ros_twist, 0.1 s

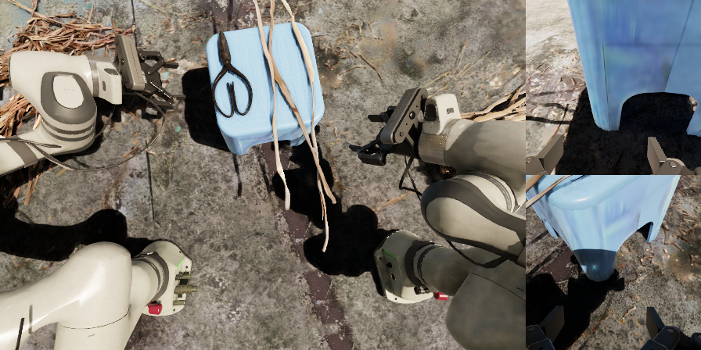R 355 -190 213, 32 46 -83, 82 -58 -1, 88. L 532 280 144, 18 -78 -59, -98 -19 -5, 88. Camera 211 82 861, 7 -3 -100, -4 -100 3

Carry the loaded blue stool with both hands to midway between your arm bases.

right_twist: {linear: {x: -0.006, y: 0.050, z: -0.036}, angular: {x: 0.00, y: -0.02, z: 0.14}}
right_gripper: {position: 0.088}
left_twist: {linear: {x: 0.034, y: -0.032, z: -0.059}, angular: {x: -0.01, y: -0.06, z: -0.27}}
left_gripper: {position: 0.088}
